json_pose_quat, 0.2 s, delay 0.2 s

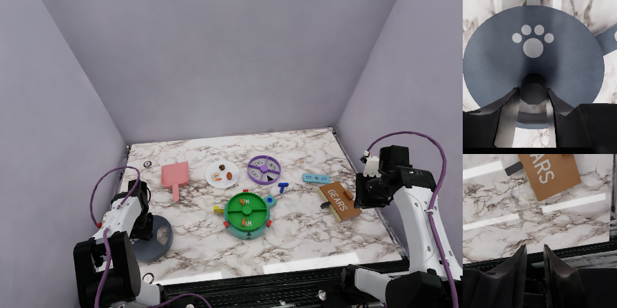R 220 -372 204, 41 -7 -91, -18 -98 0, 20. L 247 378 63, -3 37 -93, 100 5 -1, 30. Camera -100 73 882, 65 -4 -76, -9 -100 -2
{"right": {"position": [0.220, -0.372, 0.204], "rotation": [0.020, 0.973, -0.086, 0.211], "gripper": 0.020}, "left": {"position": [0.247, 0.378, 0.063], "rotation": [0.140, -0.677, -0.711, -0.128], "gripper": 0.030}}

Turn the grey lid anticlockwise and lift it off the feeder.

{"right": {"rotation": [0.020, 0.974, -0.086, 0.211]}, "left": {"position": [0.248, 0.378, 0.060], "rotation": [0.133, -0.682, -0.707, -0.134], "gripper": 0.017}}
